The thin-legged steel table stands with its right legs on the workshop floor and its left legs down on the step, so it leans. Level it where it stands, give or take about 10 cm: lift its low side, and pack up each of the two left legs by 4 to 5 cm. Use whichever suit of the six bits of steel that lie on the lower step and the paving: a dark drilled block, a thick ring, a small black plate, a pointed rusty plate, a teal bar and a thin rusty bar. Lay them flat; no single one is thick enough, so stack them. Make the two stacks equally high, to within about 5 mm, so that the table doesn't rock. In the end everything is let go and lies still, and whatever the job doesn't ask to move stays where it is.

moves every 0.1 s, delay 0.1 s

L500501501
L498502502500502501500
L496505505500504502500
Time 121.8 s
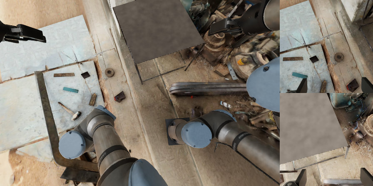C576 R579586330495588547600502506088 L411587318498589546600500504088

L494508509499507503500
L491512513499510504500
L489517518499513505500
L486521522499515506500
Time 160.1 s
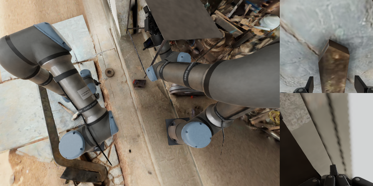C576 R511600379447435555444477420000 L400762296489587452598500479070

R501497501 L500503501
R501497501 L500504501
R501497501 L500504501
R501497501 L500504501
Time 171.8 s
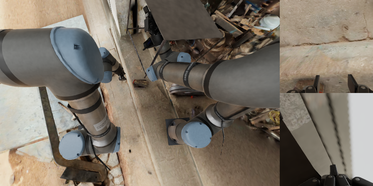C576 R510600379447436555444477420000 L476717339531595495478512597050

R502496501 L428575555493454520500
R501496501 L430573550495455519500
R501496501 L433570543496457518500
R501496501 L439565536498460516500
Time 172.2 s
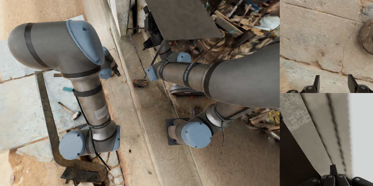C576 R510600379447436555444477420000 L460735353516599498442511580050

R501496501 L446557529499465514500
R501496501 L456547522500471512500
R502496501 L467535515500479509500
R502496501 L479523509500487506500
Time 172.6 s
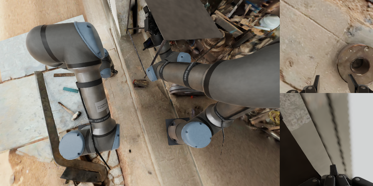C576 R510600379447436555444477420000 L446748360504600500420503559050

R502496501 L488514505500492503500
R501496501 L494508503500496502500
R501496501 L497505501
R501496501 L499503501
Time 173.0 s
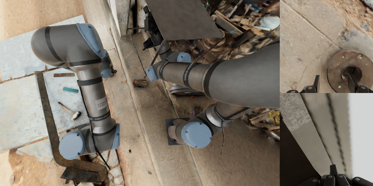C576 R510600379447436555444477420000 L443752362500600500415500552050

R501496501 L499502500
R501496501
R502496501
R502496501
R502496501
R501496501
R501496501 L500502500
R501496501 L500503501
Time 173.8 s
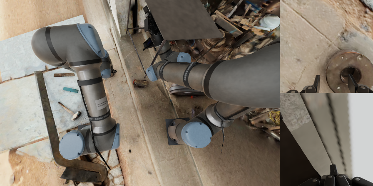C576 R510600379447436555444477420000 L442753362500600500414500552050

R501496501 L500503501
R501496501 L500504501
R501496501 L500503500
R502496501 L500503500
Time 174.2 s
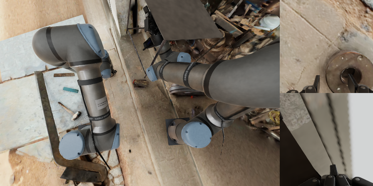C576 R510600379447436555444477420000 L442754362500600500414500552050

R502496501 L500503500
R502496501 L500504500
R501496501 L499504501
R501496501 L499504501
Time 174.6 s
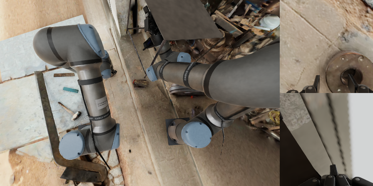C576 R510600379447436555444477420000 L442754362500600500414500552050

R501496501 L499503501
R501496501 L499503501
R501496501 L500503500
R502496501 L500504500
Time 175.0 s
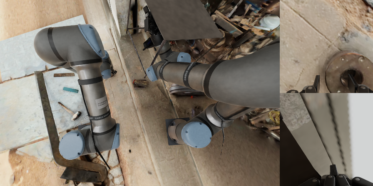C576 R510600379447436555444477420000 L442755362500600500414500552050

R502496501 L500504500
R502496501 L500504500
R501496501 L500504501
R501496501 L500503501
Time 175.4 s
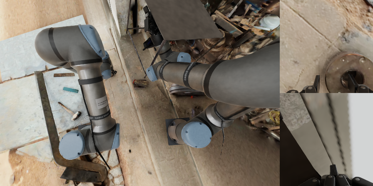C576 R510600379447436555444477420000 L442756362500600500414500552050

R501496501 L500503501
R501496501 L500503500
R501496501 L500503500
R501496501 L500504500
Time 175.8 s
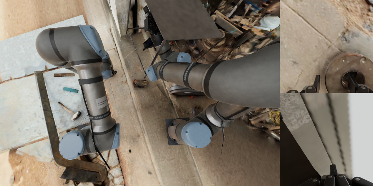C576 R510600379447436555444477420000 L442757362500600500414500552050

R502496501 L500504500
R502496501 L500504500
R502496501 L500504501
R501496501 L500503501
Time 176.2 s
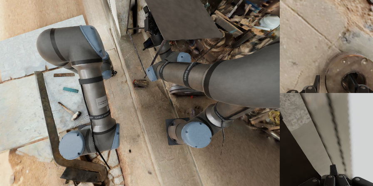C576 R510600379447436555444477420000 L442758362500600500414500552050

R501496501 L500503501
R501496501 L500503500
R501496501 L500504500
R501496501 L500504500
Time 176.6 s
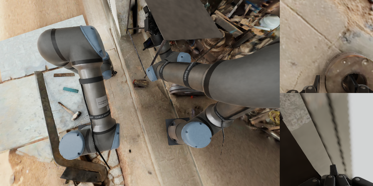C576 R510600379447436555444477420000 L442759362500600500414500552050

R501496501 L500503500
R502496501
R502496501
R502496501
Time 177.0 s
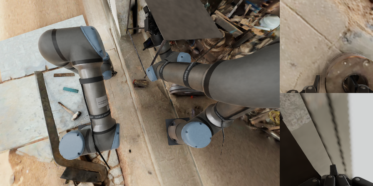C576 R510600379447436555444477420000 L442760362500600500414500552050

R501496501
R501496501
R501496501
R501496501
R501496501 L500499500500500500460
R501496501 L500499500500500500460
R502496501 L500499500500500500460
R502496501
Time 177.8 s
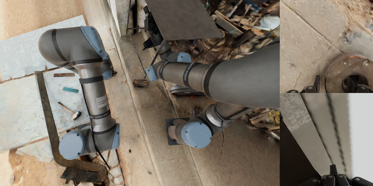C576 R510600379447436555444477420000 L442760362500600500414500552042

R502496501 L500498500500500499466
R501496501 L500498500500500499466
R501496501 L500495500500500500466
R501496501 L500492500
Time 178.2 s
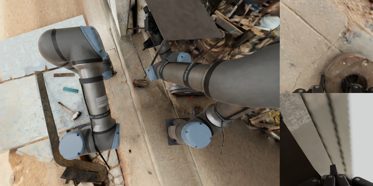C576 R510600379447436555444477420000 L442760362500600500414500552034

R501496501 L500484500
R501496501 L500476502
R501496501 L502460504500502500490
R502496501 L503446506500503500490
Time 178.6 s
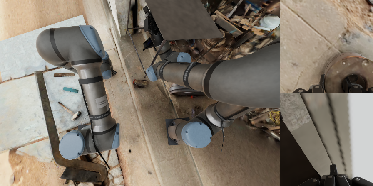C576 R510600379447436555444477420000 L442757362500600500414500552034

R502496501 L505432509500505500490
R502496501 L507422512501507500490
R501496501 L508415513501509500490
R501496501 L509411514501510500490
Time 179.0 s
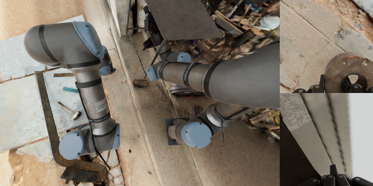C576 R510600379447436555444477420000 L443743364500600499416500555034

R501496501 L507431511501508500490
R501496501 L507430511500508500490
R501496501 L508428512500508500490
R501496501 L506442510500507500490
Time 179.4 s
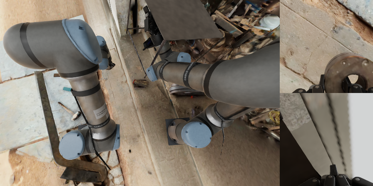C576 R510600379447436555444477420000 L444725366500600499420500561034

R502496501 L505457508501505500490
R502496501 L503474505501503500490
R502496501 L502485503
R501496501 L501492503
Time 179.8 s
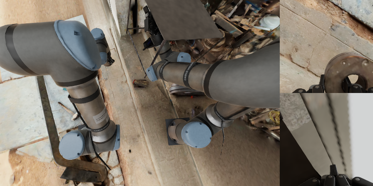C576 R510600379447436555444477420000 L445714368500600499423501564034

R501496501 L501495503
R501496501 L501496503
R501496501 L501497502
R501496501 L500497502
R501496501 L502497507501502500490
R502496501 L507499518501508498490
R502496501 L515501536502516497490
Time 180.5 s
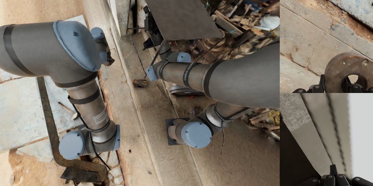C576 R510600379447436555444477420000 L446713368500600500424500565034

R502496501 L526505555504525494490
R501496501 L536508572505534493490
R501496501 L545510585507541491490
R501496501 L553512592508547490490
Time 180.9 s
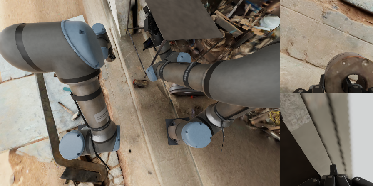C576 R510600379447436555444477420000 L451714379504600502437502578034

R501496501 L558513593510549490490
R501496501 L560513588510549491490
R501496501 L558511578510545492490
R502496501 L551509565510538493490
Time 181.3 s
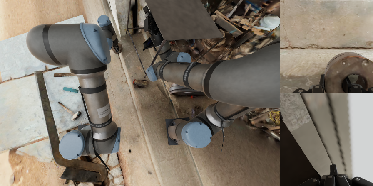C576 R510600379447436555444477420000 L463717401514599505472499596034

R502496501 L540507548508529494490
R502496501 L527504531505519496490
R501496501 L516502518503511498490
R501496501 L509500510502506499490
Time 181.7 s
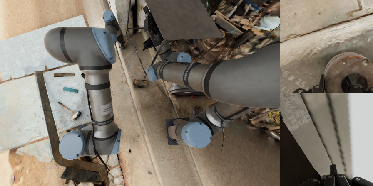C576 R510600379447436555444477420000 L473720413520598507497494600034

R501496501 L505499506501503499490
R501496501 L503499503
R501496501 L502499502
R501496501 L502499502
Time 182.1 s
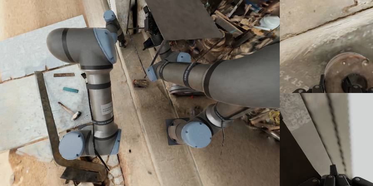C576 R510600379447436555444477420000 L475720415521597507501493600034

R502496501 L501498502
R502496501 L501498502
R502496501 L500500502
R501496501 L499503501
R501496501 L499505501
R501496501 L499506502
R501496501 L500505502
R501496501 L500504502
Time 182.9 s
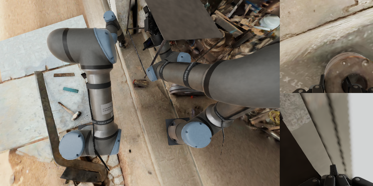C576 R510600379447436555444477420000 L475721415522597506501493600034

R501496501 L501503502501500500516
R502496501 L501501502501500500516
R502496501 L501500502501500500516
R502496501 L501499502501500500516
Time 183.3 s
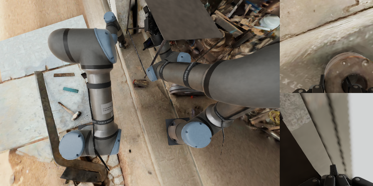C576 R510600379447436555444477420000 L475722415522597507501493600036

R501496501 L501499501500500500511
R501496501
R501496501 L499492500
R501496501 L497485499
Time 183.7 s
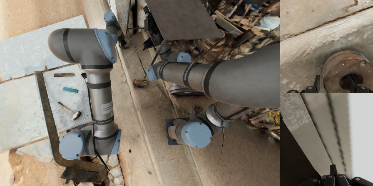C576 R510600379447436555444477420000 L474722415522597507501493600049

R501496501 L495478498
R501496501 L494473498
R502496501 L482467493500500500510
R502496501 L472462490500500500510
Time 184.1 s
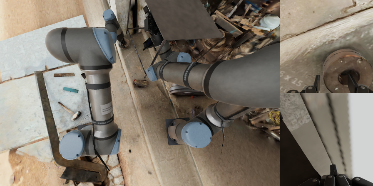C576 R510600379447436555444477420000 L474718415522597507501493600049

R502496501 L474469491500500500510
R501496501 L480478493500500500510
R501496501 L488487495
R501496501 L494493497
